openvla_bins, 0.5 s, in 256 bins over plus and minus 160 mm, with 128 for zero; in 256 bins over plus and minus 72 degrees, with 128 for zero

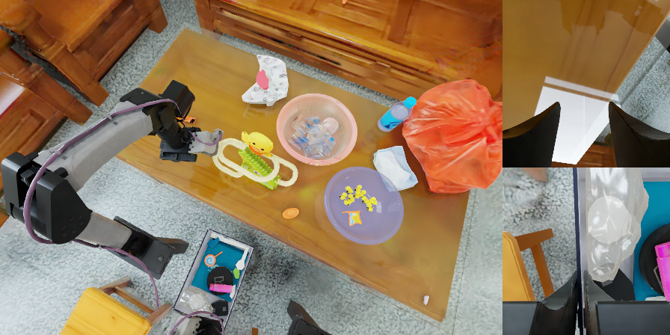R -155 504 767, -59 2 81, 38 -87 30, 4. L -222 -45 716, 13 35 93, -10 93 -34, 48. Camera 986, 0 -32 -95

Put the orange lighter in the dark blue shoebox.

128 128 128 128 128 128 0 110 48 186 127 129 134 141
